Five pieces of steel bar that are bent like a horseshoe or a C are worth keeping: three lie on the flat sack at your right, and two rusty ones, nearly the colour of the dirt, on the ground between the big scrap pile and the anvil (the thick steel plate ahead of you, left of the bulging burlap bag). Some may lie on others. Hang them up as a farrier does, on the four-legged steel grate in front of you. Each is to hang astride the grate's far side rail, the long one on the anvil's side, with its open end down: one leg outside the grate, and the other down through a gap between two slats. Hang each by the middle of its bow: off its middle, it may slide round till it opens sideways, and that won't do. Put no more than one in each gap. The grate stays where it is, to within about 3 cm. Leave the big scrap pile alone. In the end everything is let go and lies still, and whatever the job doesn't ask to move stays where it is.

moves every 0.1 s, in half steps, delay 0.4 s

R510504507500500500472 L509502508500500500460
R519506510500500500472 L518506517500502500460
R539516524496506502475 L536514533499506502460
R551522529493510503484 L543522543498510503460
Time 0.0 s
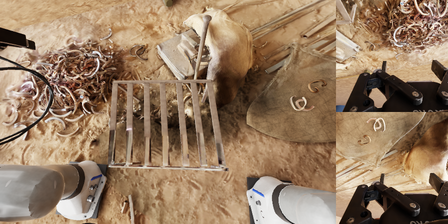C571 R616574309506588548400504506088e587531161 L397575327504587549400501508088e396531176

R556530535492512504494 L549526549498514503462
R554534534492514504500 L547530548497516505471
R552536530491514506500 L545532544497518505480
R551538531489514505500 L543534543497518505490
R549540530491516506500 L543536543498518503500
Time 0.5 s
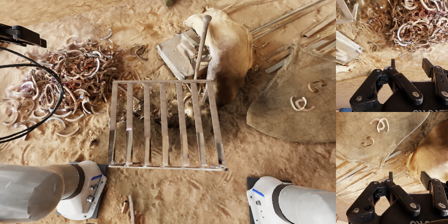C571 R625579314507589544401502512059e588524169 L405579334506588547401499514048e395525184

R549542530492516504500 L545540541496518502500
R546542528492514504500 L542540542495518504500
R548542529491514506500 L542540542497518505500
R546544528491516506500 L542540542497516505500
R546544528491516506500 L541544539498516503500
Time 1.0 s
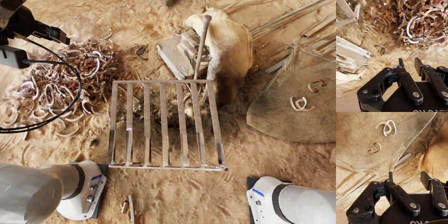C571 R637589321508593536403498526059e591513187 L416589344509590543405495531028e393514200

R543546529491514506500 L540544541498518503500
R545546530491514506500 L540544541498518503500
R546548528491516506500 L538546540497518505500
R542548528491516506500 L538546540497518505500
R542548528491514506500 L538546540495518504500
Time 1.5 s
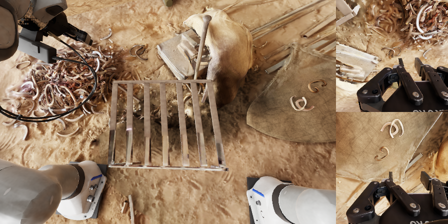C571 R649601327507596527408496539059e595506206 L426600354511592538411492546028e395507219

R542548528491514506500 L540546538495518504500
R543550526491516506500 L540546538497518505500
R543550526491516506500 L538548537498516503500
R540550527491514506500 L537550539498516503500
R540550527491514506500 L537548539497518505500
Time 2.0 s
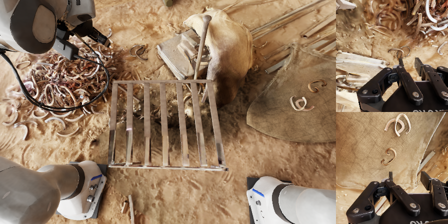C571 R659613333505598519414495550059e601505224 L435611362512594533420490559028e399505237

R538552525491516506500 L537548539497518505500
R539552524491516506500 L538550537497518505500
R535550523491514506500 L536552536498518503500
R533548522490514508500 L539552535498518503500
R528544519490516508500 L536548533495518504500
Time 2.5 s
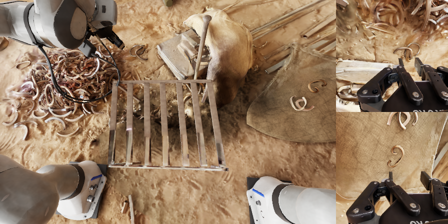C571 R670628339501600509423495564059e608510245 L445626372513595528432488572028e408508256

R527542518491516506500 L531546533495516504500
R522536514491514506500 L528542530495516504500
R518534512491514506500 L526542527497518505500
R518532512490516508500 L524538521497518505500
R517532511491516506500 L520534520497518505500
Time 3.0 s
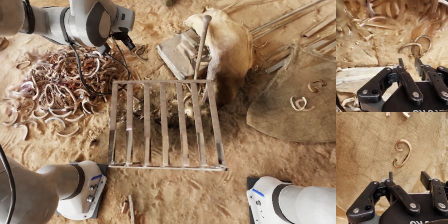C571 R678640344497600501433497574059e614518261 L454639380513597522445488583028e417514271

R513530509491514506500 L517532518497518505500
R510526507491514506500 L515530517497518505500
R507524504490516508500 L514528514495518504500
R506522506491514506500 L511524512495516504500
R504514505495508504500 L506512509498510503500
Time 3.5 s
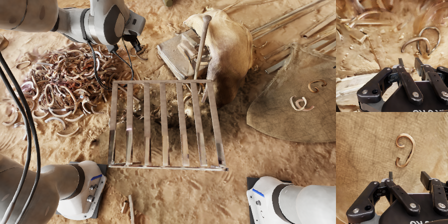C571 R682649346491599494444500583059e618526270 L459649385511598518460488591028e421521281

R501510503496506502500 L507512507498510503500
R500508500496508502500 L508514503498512503500
R502512501495508504500 L506516506498510503500
R502512501 L504514505498508503500
R502506501 L504512505498510503500
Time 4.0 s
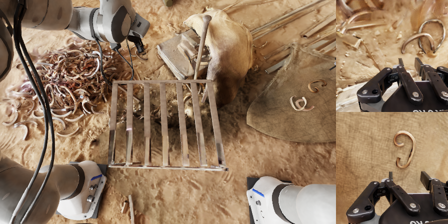C571 R683653347486598489452503588059e621532276 L461654387510599514472490595028e423525287

R500502500 L504512505499508502500
L504512505
L503508502500502500500
L503502502
hold
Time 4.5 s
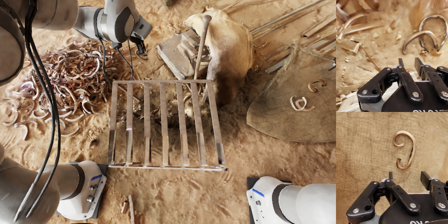C571 R683655346484598487455504589059e622534277 L462657388508599511480491598028e424527289

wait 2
R492506497 L498508499500502500500
R486510493 L497514498501504503500
R479520488504500498500 L497524498502506504500
R479524488506500499500 L500528500504508505500
R482528491506500499500 L501530503505506503500
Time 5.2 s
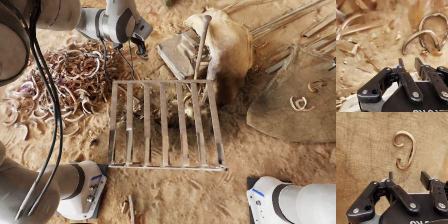C571 R683656346484598487455504589059e622533277 L462659389508599511482491598028e425529290

R489526495504500501500 L499526504505504503500
R494514498 L499514504
R497514498 L501510503
R498516499 L501510503
R497518501 L499514502
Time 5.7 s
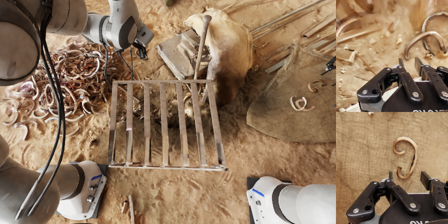C571 R679662344485598491455501589059e621532276 L462665389506599513487488598028e426531292

R497516501 L501510503
R497512501 L501506503
R498512499
R500512500 L502506501
R499508502 L501506503
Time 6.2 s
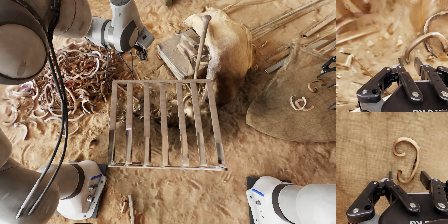C571 R678666344484598491455501589059e621533277 L462668389505599513488488598028e427533294

L501506503
L502504501
hold
hold
hold
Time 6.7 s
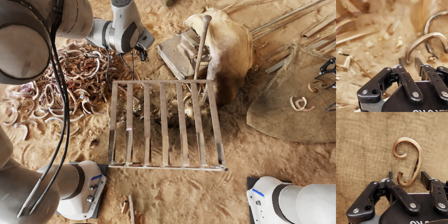C571 R678668343484598491455501589059e621534277 L462669389505599513488488598028e427534294

hold
R500500500501500498460 L500502500500500500471
R500502500501500498460 L499506502500500500471
R501502498500500500460 L499504502500500500474
R499504497500500500460 L499502502500500500483
R498504499500500500463 L498500499500500500491
R498502499500500500464 L498500499500500500492
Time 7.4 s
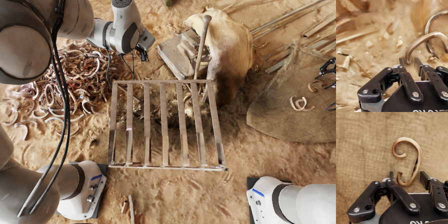C571 R678667344485599492455500589047e622534277 L462670389505599513488488598017e427534294

R498490499500500500464 L499488497500500500492
R500476500500500500464 L499474497
R486436500502498501490 L497446493491492499492
R472402498502498504490 L496426488481482500492
R447394494504496508490 L497424486475476498492
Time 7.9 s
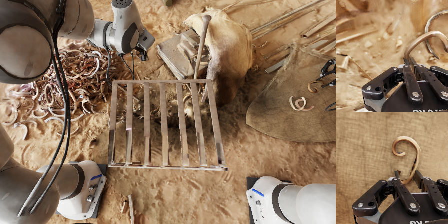C571 R678668344485598492455500589036e621532276 L462670389505599514488487598008e427533294

R437412490506494509490 L497434486473472497492
R435438490508492510490 L497446483472472496492
R435442493508490513490 L497442483472472496492
R440448494510490514490 L499438483473472497492
R441452495510492514490 L500440478473472497492
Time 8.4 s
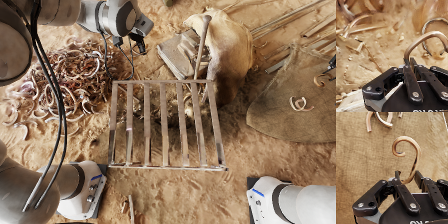C571 R669649343480598494452495588036e617523268 L462654387506600499471502596008e424529290

R440456494508492513490 L498444477472472496492
R440456494508490513490 L495442478472472496492
R441458495510490514490 L495442478473472497492
R440462494510492514490 L499444476473472497492
R440462494510492514490 L499444473473472497492
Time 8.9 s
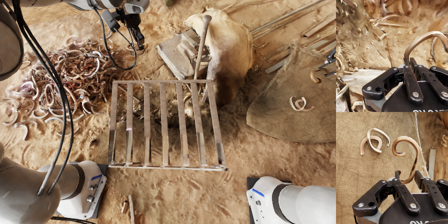C571 R652638342469595500446483583036e612515257 L461640381512597477448526581008e421528291

R437462494510490514490 L496444473472472496492
R438462492508490513490 L495444471472472496492
R438466492508492513490 L497446469472472496492
R434466495511492512490 L496448466473472497492
R435466493511490512490 L497446465473470497492
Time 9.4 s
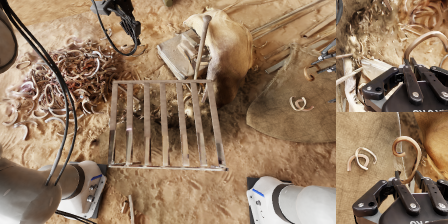C571 R636629341458591504442470576036e608511249 L460626375523588459430544556008e418528291

R436468491510490514490 L497448462473470497492
R434468495508490513490 L496450459473472497492
R434470495510492514490 L497456455473472497492
R432470494510492514490 L498456453474472495492
R433470492510492514490 L498462448474470495492
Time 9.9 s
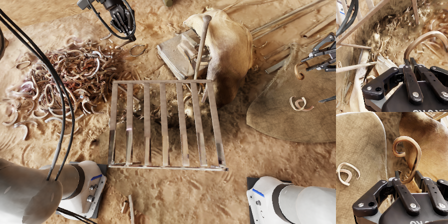C571 R619622339447585507440457568036e604508242 L459613367539576447421556523008e413526290

R436472491508490513490 L498466446473470497492
R432472494508490513490 L501476443473470497492
R432474494510490514490 L503482445474472495492
R432476494510492514490 L506492451474470495492
R433476492510492514490 L508500455474470495492
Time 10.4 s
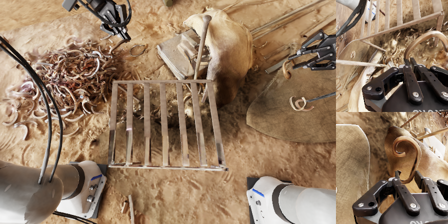C571 R602616338437577508441445559036e601506236 L458603355555561443421560487008e409520284

R432474494511490512490 L512506460474470495492
R432476494510490514490 L512510464473470497492
R432478494510492514490 L513510473473470497492
R433480492510492514490 L515510477474472495492
R433478492510492514490 L518510481476470496492
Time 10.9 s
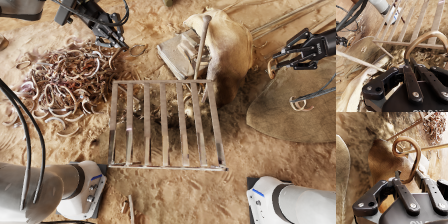C571 R585611336428569508443434549036e599506232 L460602343572545447431555453008e406514275

R431478492510490514490 L515510484475470498492
R431480495510490514490 L514506486478474497492
R432482494508490513490 L517506489481478497492
R431482492508492513490 L513504494489486498492
R431482492510492514490 L508502496496494499492
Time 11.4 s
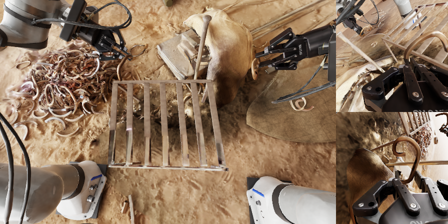C571 R567607335419559507448424539036e597505230 L463606338586532459449541425008e404512271

R431484492510490514490 L504496498
R432484494510490514490 L503498499
R431486495510490514490
R430488497510492514490
R431490495510492514490
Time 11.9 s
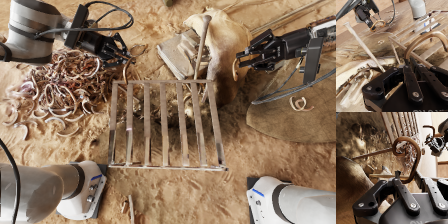C571 R549604333413549504454416528036e595505231 L465607336590527465458534416008e404511268

R431490495510490514490
R436492496510490514490
R437490497510490514490
R445490497510492514490
R447492496510490514490
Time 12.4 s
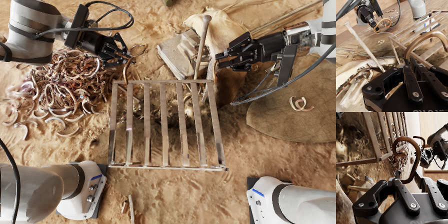C571 R531603331408538500463409518036e593506234 L466607336590527465458534416008e404511268

R453492498510490514490
R455494499509490516490
R461494498509490516490
R463494497510490514490
R468494501510490514490
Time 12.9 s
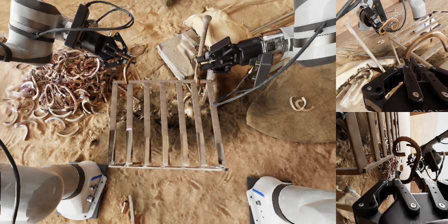C571 R517603329404527494472404507036e591507241 L466607336590527465458534416008e404511268

R471494500510492514490
R483494501506494509490
R486494500504494508490
R484490499506494509490
R484496499506494509490
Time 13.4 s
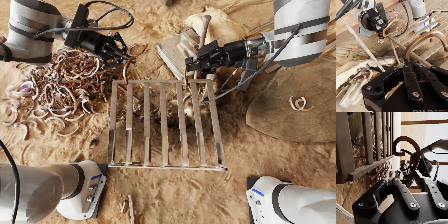C571 R508603328402517488484401498036e590510249 L466607336590527465458534416008e404511268

R487498501504496508490
R487492501506496506490
R486492500504496505490
R488496499
R493494500
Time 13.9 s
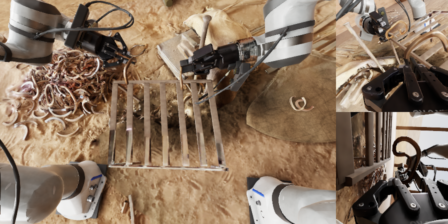C571 R504604328402511484490401493036e589512254 L466607336590527465458534416008e404511268

R497492501
R497492501
R499492502
R499492502
R499492502
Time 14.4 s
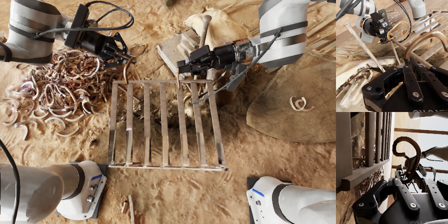C571 R502604327402509483492401492036e588513256 L466607336590527465458534416008e404511268

R499492502
R500494500
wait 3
R494500501502500501490 L507500497503500499492
R486502503503498502490 L513502494506502499492
R477510506506498502490 L523510491510502499492
R472518510506498502490 L527516489513504499492
R483526508 L520524492508502498492
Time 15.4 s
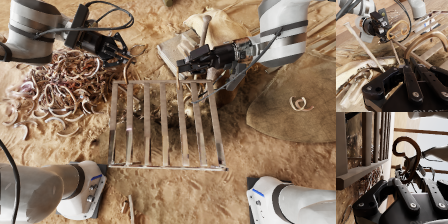C571 R502603327402509483492401491036e588513257 L466607336590527466458535416008e404511268

R492528504 L512526496
R502532504 L503534502
R501534506 L503536502
R503536507 L502534504
R502532508 L504532505
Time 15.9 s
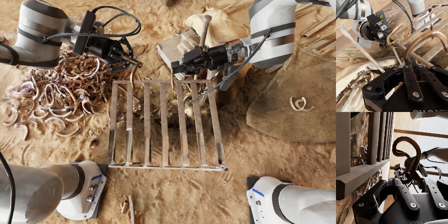C571 R497608328402509482493401488036e587515261 L471611334590528466457541420008e405511268

R502528508 L504530505
R502524508 L505526503
R501516506 L502516504
R502514504 L502512504
R502514504 L502514504
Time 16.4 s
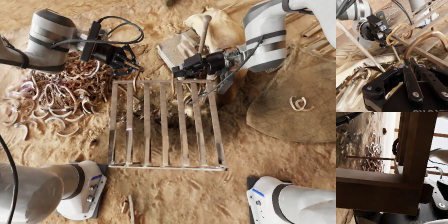C571 R498615329402508482494401488036e586518266 L471619334590528466457541420008e406513273

R501516506 L503516502
R500516507 L502516504
R501514506 L502514504
R502512504 L502512504
R502510504 L503510502
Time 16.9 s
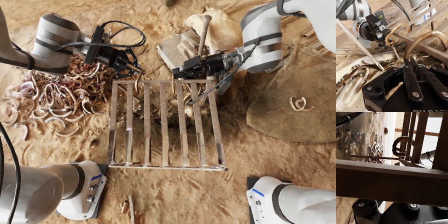C571 R498619330402508483494401488036e586520268 L472623334590528466457541420008e407515276

R501504503 L502506501
hold
hold
hold
hold
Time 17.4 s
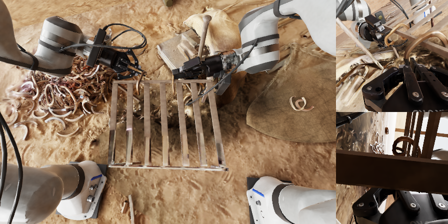C571 R498621331402508482494401488036e586522270 L472625335590528466457541420008e407516278

hold
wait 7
R502502501500500500514 L500498500500500500514
R502502501500500500511 L499498502500500500511
R506502502500500500511 L496496502500500500511
R507492500 L493496503
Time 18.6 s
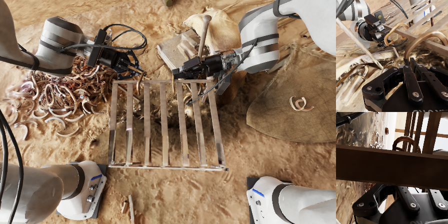C571 R498621331402508482494401488036e586522271 L472625335590528466456541420008e407516278

R525484502 L478490507
R540480505 L466482511
R560482506501500491500 L453480524509508504500
R568490506502500482500 L452484536518514509500
R566496505504502472500 L465496546523520513500
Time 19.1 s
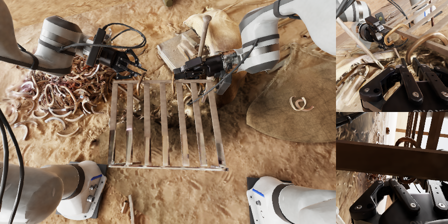C571 R500622332402509482493401488047e587521270 L471624336590528466457541420019e407516278

R564502504505502467500 L474508550524524514500
R567508501504502464500 L480520552526524515500
R567506501503500466500 L485522555528524516500
R568510499503500466500 L489520553529524514500
R566512498503502466500 L491522554527524513500
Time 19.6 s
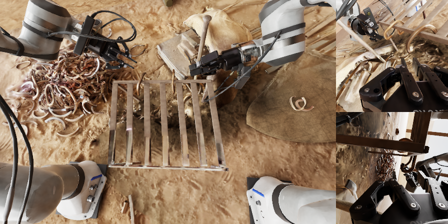C571 R517622335405528484475404484047e591517263 L460622345583540460444549433019e406517280

R565512495504502464500 L492526555527522513500
R565510495506502466500 L492528555529522514500
R565510495506502466500 L495526554529522514500
R567512494503502466500 L496526553526522515500
R567514489503502466500 L495528554526522515500
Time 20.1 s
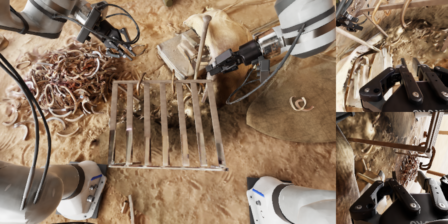C571 R536626336419557487446418481047e592511253 L458628359567560457426555461019e409522286

R566512491503504466500 L495530554529522514500
R567514489506504466500 L498530554529522514500
R567512489506502466500 L499530552529522514500
R568514488504504464500 L499532552529522514500
R569514486504504464500 L499532552529522514500
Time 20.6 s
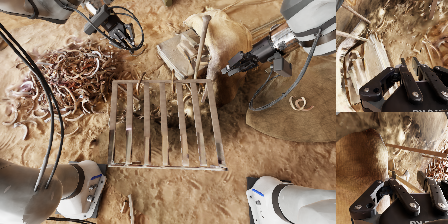C571 R554630336440580492423440479047e593508244 L457635373550578463414551491019e413526291

R568514485504504464500 L498530547527522513500
R568512485506504466500 L499530545527522513500
R568514485506504466500 L498528539529522514500
R569516483506504466500 L497526537529522514500
R568516480504504464500 L499524531529522514500
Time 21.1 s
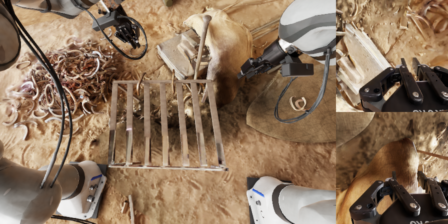C571 R573635334468595498408468478047e593506237 L457643385533591476410538521019e418530293

R570514481507504464500 L498524528529522514500
R568512480507504464500 L498524525529522514500
R569514479507504464500 L498522521530522513500
R569514479507504464500 L496520517530522513500
R570516481507504464500 L497518512529522514500
